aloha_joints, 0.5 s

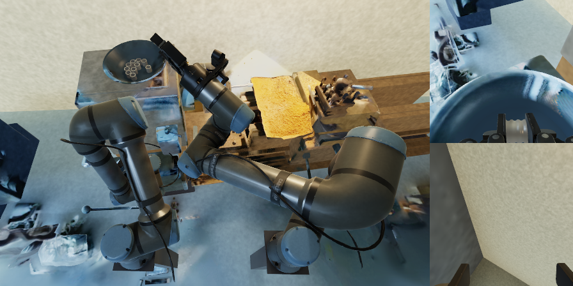R joints -31 -93 -107 42 85 64, 440 131 1511, 57 74 37, 51 3 -86, 88. L joints -71 -139 -146 42 125 -47, 379 463 783, 18 68 -71, 97 -26 0, 23. Camera -93 -41 1917, 49 3 -87, 2 -100 -2
[-1.233, -2.423, -2.549, 0.741, 2.184, -0.819, 0.26, -0.537, -1.622, -1.871, 0.732, 1.487, 1.125, 1.00]

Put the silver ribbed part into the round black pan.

[-1.191, -2.516, -2.508, 0.818, 2.164, -0.775, 0.00, -0.537, -1.622, -1.871, 0.732, 1.487, 1.125, 1.00]
